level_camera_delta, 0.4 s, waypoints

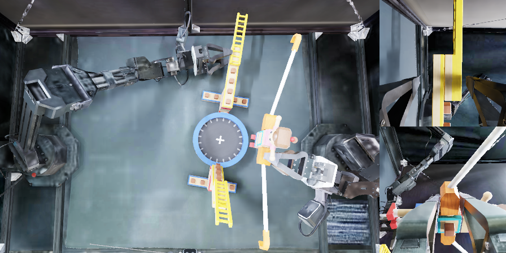R 157 529 -6, -97 -2 24, 2 -100 -3, 21. L 109 743 298, 98 1 22, 1 -100 1, 61. Camera 853, -1 99 11, 100 1 0

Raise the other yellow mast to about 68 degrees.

R500500500500500500479 L518497496501501500501
